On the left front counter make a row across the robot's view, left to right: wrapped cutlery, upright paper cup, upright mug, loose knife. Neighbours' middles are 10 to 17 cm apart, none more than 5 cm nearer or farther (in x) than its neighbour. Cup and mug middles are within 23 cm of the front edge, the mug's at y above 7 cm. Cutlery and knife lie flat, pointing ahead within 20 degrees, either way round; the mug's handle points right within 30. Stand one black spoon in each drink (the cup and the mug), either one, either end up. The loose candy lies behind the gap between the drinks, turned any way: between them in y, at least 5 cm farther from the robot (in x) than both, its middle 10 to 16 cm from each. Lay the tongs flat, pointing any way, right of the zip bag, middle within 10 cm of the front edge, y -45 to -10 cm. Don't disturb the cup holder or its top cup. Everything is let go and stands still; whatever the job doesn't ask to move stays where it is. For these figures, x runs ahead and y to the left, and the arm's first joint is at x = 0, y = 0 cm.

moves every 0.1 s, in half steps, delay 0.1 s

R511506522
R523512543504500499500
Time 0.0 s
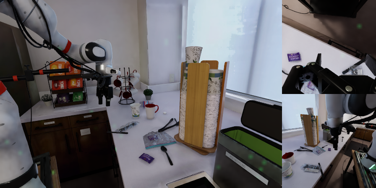C516 R444568430493597477435513575088e384458353

R545522583509500496488
R563530617513500495488
R576536640515500494479
R583542652517502493488
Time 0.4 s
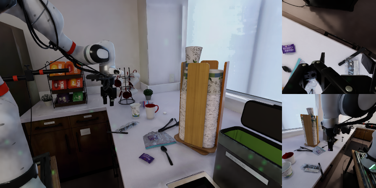C516 R450570441495598483435510575075e390459359

R585544658519502493478
R587544657520502492488
R585542658522500491481
R585540658524500491492
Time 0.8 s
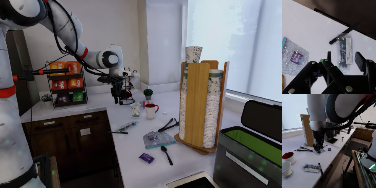C516 R461576462499600495435503576052e403464371

R584540660524500491492
R582540661524502491500
R581540657522502491500
R580540656520502492500
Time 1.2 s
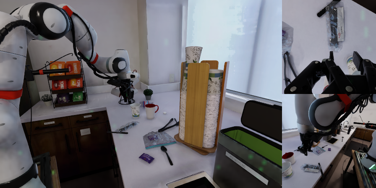C516 R473581484504600509435496575044e415472382

R573538639516502492500
R568534624512502493500
R559532602510502494500
R550530586509502495500
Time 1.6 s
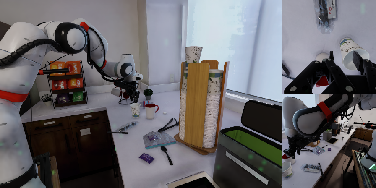C516 R482586502506598518434490575044e424482391

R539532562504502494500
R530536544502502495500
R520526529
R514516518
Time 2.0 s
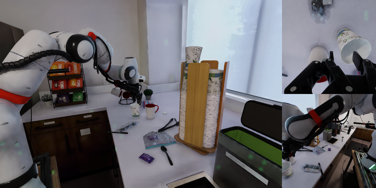C516 R486591511506597521434488575044e427490397

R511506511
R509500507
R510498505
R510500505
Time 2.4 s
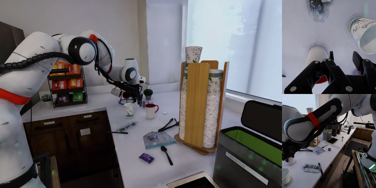C516 R487592512507597522434488574044e428492398

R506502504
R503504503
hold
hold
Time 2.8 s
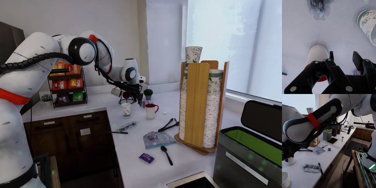C516 R488592513509597521435489575044e428492399

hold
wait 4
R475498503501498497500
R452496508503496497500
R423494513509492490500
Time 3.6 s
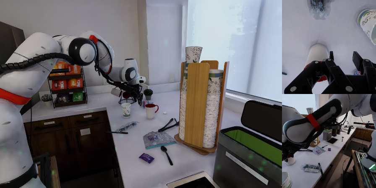C516 R487593513509597521435490575044e427492399

R403490510512488487500
R402486497512488487500
R411482485510490487500
R436488478507494491500
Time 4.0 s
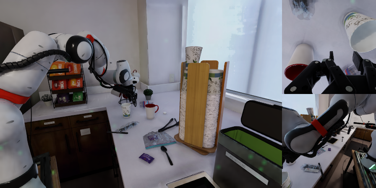C516 R476593520513595529430489570044e423490400

R458496474503496492500
R476498471
R489498472
R496514478
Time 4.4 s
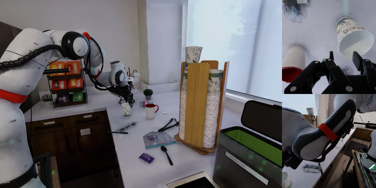C516 R470593520515594531428489568044e420487399

R499532486
R499548492
R498560501
R500558504
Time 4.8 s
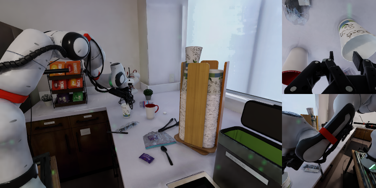C516 R470597519516594531428490568044e420488400

R500550506
R504532509
R504518509
R504508509
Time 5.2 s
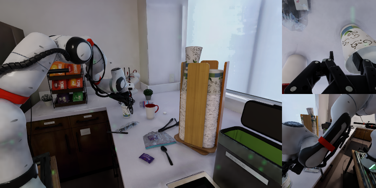C516 R470605519516594530427490568044e422492403

R503502507
R502500506
hold
R501500502502500499460
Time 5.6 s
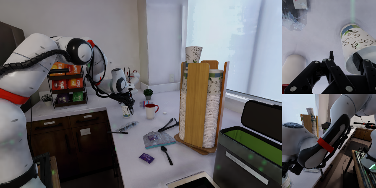C516 R470606520516594531427490568044e422492403

R501500502502500499460
R500500500500500500460
R499500498500500500470
R499500498500500500481
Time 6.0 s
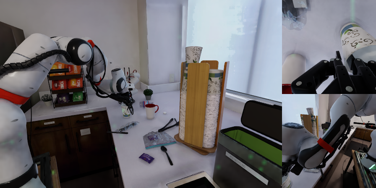C516 R470605520516594531427490568014e422493403

R499500498500500500491
R499502498500500500493
R499502498500500500493
R499502498500500500493
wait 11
R500480496
R500456496
R495450483
R492446469
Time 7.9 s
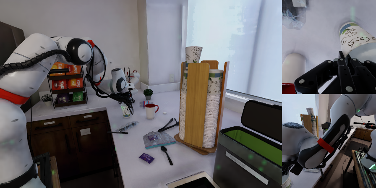C516 R470605521517593532427490568007e422492403

R487454449
R481462434
R483484440
R484500455
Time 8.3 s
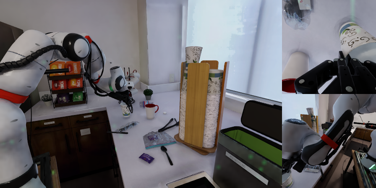C516 R470601516517593531427490568007e420488401

R488510470
R491512482
R495506491
R497502497
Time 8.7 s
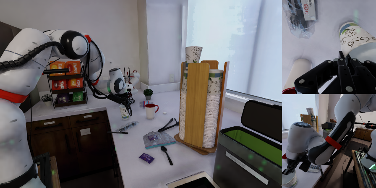C516 R468605512517594531427490568007e420487399

R498500501
R498504501
hold
hold
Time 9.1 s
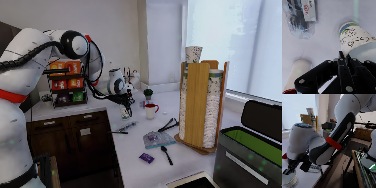C516 R468605512517593531427490568007e420487399

hold
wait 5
R498502501499500503531
R498500501499500503531
R498498501499500503531
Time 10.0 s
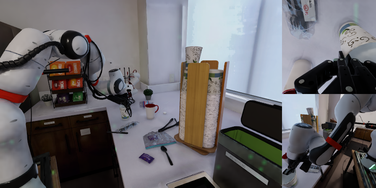C516 R468605512517593531428490568010e420487399

R498496501500500500526
R496464495500500500516
R495432491500500500507
R491404476500500500506
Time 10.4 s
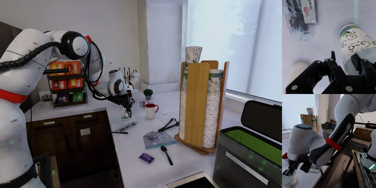C516 R468607511516594531428490568038e420487399

R486384458499500498507
R486410426495500498524
R487442400494500496519
R488498370492500495540
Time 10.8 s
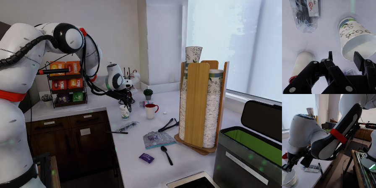C516 R468595508519593532428491568053e417481394

R491538349493500492530
R491556355495500491521
R486558370495500491511
R483546401497500493500
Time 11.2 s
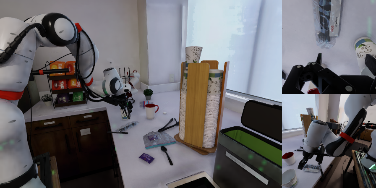C516 R469603489522593528427497569088e415476389

R481532430498502494500
R485522463
R492518486
R496506501
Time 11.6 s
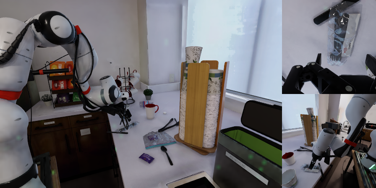C516 R467612477524593526428500569088e414475389

R500498506
R502492510
R504488509
R504488509
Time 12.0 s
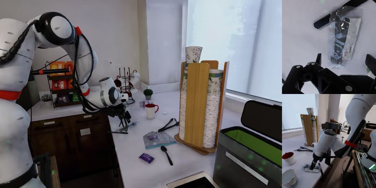C516 R466614476525593526428500569088e413476390

R502488510
R502488510
R503490507
R504490505
R503492503
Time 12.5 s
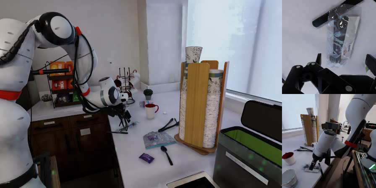C516 R466614477525593527428499569088e413476391

R502494499
hold
hold
hold
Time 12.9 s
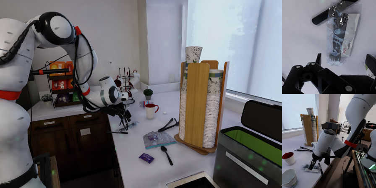C516 R467613478525593527428499569088e413476390

R499500496
R499502496
hold
hold
hold
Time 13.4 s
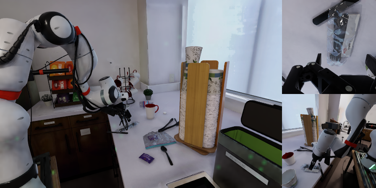C516 R467613478525593527428500569088e413476390

hold
R496522495499498498500
R493546492499496498500
R494568496
R495584504
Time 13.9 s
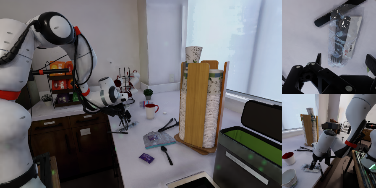C516 R467614476526593525428502569088e412476392

R500582511
R506572515505496502500
R510554520506498500500
R512540521506498500500
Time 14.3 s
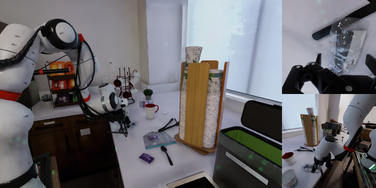C516 R465623475525594525427502568088e412481397

R510528520
R505520519
R505516517
R504514516
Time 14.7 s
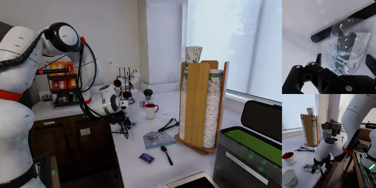C516 R466626476526593525427502568088e413483400

R505516513
R505516513
R504516511503498501460
R503512507502498499460
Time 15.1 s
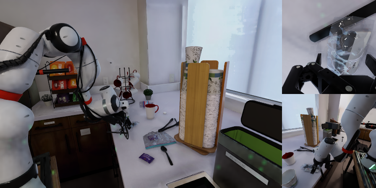C516 R466627477525593526427501568086e413484400

R502506506502500499460
R501500502500500500460
R499500498500500500460
R499500498498500501460
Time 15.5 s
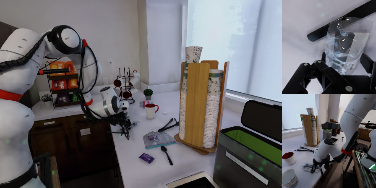C516 R467628478526593528426500568072e414485402

R499500498498500501460
hold
R497472499
R497444499
R493396516498508501490
R487350528500514500490
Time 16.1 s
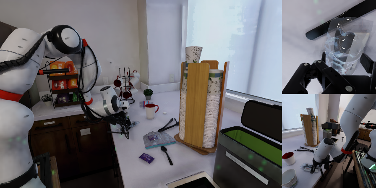C516 R466626479525593527427500568072e413484400

R480320547500520500490
R468310555498526501490
R449336573499528503490
R437364591499528503490
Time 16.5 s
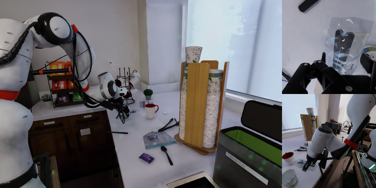C516 R465603488529592525433500574072e409475392

R422416614499528503490
R412456633497528503490
R411496646497526503490
R413526656499524503490
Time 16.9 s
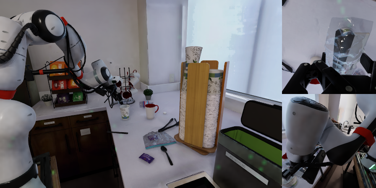C516 R453588505532592521443501582072e402474393

R424552663499518503490
R432568666499512503490
R459584653499508503490
R481594638499504503490
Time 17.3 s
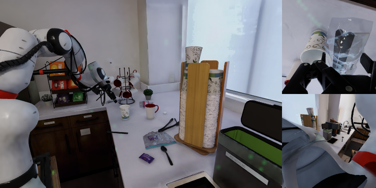C516 R440594527534592519450501586072e399487407

R518604607
R545612581
R552604557
R553594542
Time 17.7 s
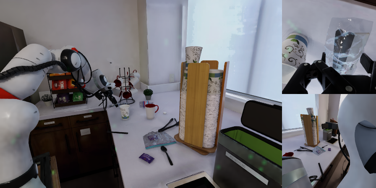C516 R440610540534592518451501587072e400505420

R538574532
R523558525
R510542520
R502534516
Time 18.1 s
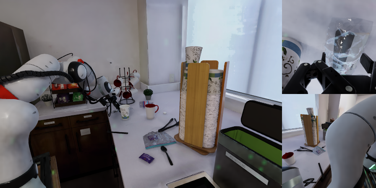C516 R446623543535592517453502588072e403518424

R501522513
R502516510
R502510510
R501508508
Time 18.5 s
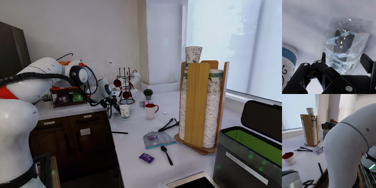C516 R446627544535592517452502588072e403522425

R501504508
R500500506
R502498506
R502498506
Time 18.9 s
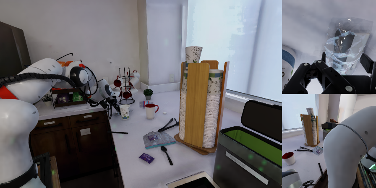C516 R446628545535592517452502588072e403523425

R501498504
R501498504
hold
hold
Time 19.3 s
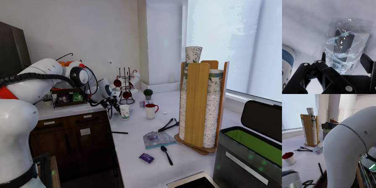C516 R446628545533593518452501588072e403524425

hold
hold
hold
R500500500500502500517
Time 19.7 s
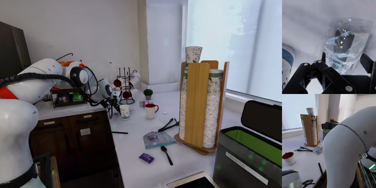C516 R446628545533593518451501587072e403524425

R500498500500502500517
R500498500500502500517
R500496500500500500510
R499470498
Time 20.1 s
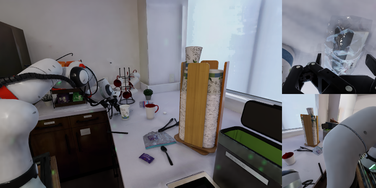C516 R446628545533593518451500587088e403524425

R499442498
R500394496498500501494
R501350491496502501494
R506342483494502502488
